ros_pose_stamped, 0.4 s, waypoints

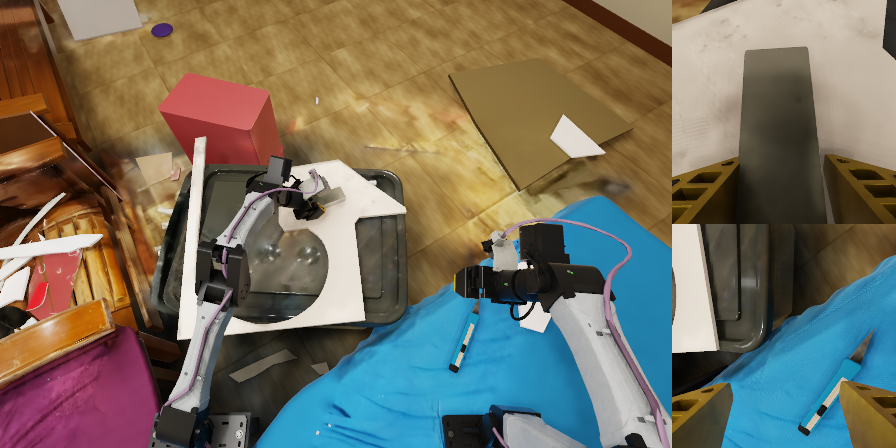R 278 -281 166, 29 29 -91, -1 -95 -31, 66. L 596 70 -6, 28 -65 -71, -92 -38 -2, 47. Camera 49 7 878, 47 1 -88, 0 -100 -1
right_pose: {position: {x: 0.2778, y: -0.2809, z: 0.1662}, orientation: {x: -0.977, y: 0.027, z: -0.146, w: 0.154}}
right_gripper: {position: 0.0660}
left_pose: {position: {x: 0.5957, y: 0.0699, z: -0.0058}, orientation: {x: 0.766, y: -0.517, z: 0.324, w: 0.204}}
left_gripper: {position: 0.0466}

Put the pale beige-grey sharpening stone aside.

right_pose: {position: {x: 0.2777, y: -0.2807, z: 0.1662}, orientation: {x: -0.977, y: 0.027, z: -0.146, w: 0.155}}
right_gripper: {position: 0.0664}
left_pose: {position: {x: 0.5859, y: 0.0753, z: 0.0210}, orientation: {x: 0.768, y: -0.515, z: 0.324, w: 0.200}}
left_gripper: {position: 0.0203}
